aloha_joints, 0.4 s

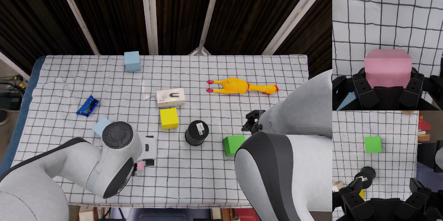R joints -1 -41 1 -154 1 113 45, 330 -251 315, -1 1 -100, -100 2 1, 85. L joints -15 -3 -12 -161 -1 156 17, 324 91 84, -3 3 -100, -100 -5 3, 64. Camera 223 -22 838, 37 -1 -93, 0 -100 1
[-0.263, -0.052, -0.202, -2.816, -0.014, 2.723, 0.288, 0.75, -0.020, -0.708, 0.011, -2.680, 0.017, 1.965, 0.790, 1.00]

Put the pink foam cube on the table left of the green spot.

[-0.278, -0.076, -0.212, -2.931, -0.047, 2.854, 0.334, 0.29, -0.020, -0.708, 0.011, -2.680, 0.017, 1.965, 0.790, 1.00]
